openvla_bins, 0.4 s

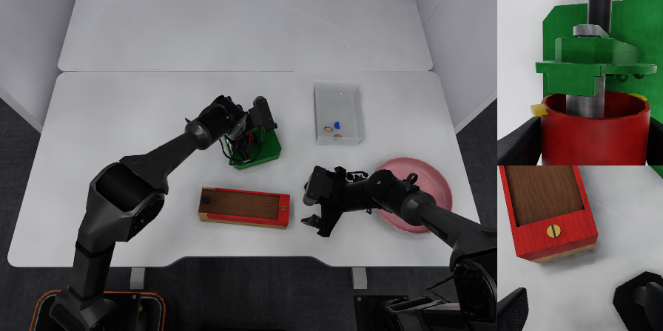R 150 92 823, -47 20 86, 33 -86 39, 86. L -21 -84 908, 10 7 99, 30 95 -10, 69. Camera 876, 0 -41 -91

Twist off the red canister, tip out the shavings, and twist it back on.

128 128 128 128 128 128 220 132 127 129 128 128 128 150
